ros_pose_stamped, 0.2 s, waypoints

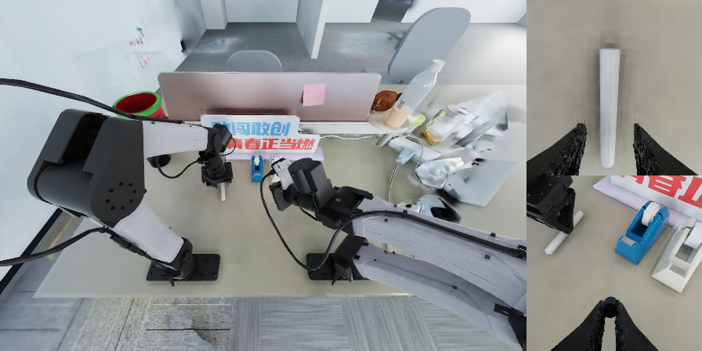R 216 -33 107, 57 52 -64, 61 -79 -9, 11. L 278 158 33, 5 2 -100, 21 -98 -1, 41. Camera -61 2 567, 58 0 -81, 0 -100 0
right_pose: {position: {x: 0.2162, y: -0.0331, z: 0.1071}, orientation: {x: -0.861, y: -0.276, z: -0.389, w: 0.175}}
right_gripper: {position: 0.0112}
left_pose: {position: {x: 0.2777, y: 0.1582, z: 0.0326}, orientation: {x: -0.994, y: -0.105, z: -0.026, w: 0.009}}
left_gripper: {position: 0.0413}

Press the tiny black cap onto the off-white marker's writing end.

right_pose: {position: {x: 0.2164, y: -0.0329, z: 0.1074}, orientation: {x: -0.861, y: -0.276, z: -0.390, w: 0.175}}
right_gripper: {position: 0.0000}
left_pose: {position: {x: 0.2657, y: 0.1563, z: 0.0223}, orientation: {x: -0.995, y: -0.096, z: 0.000, w: 0.003}}
left_gripper: {position: 0.0424}
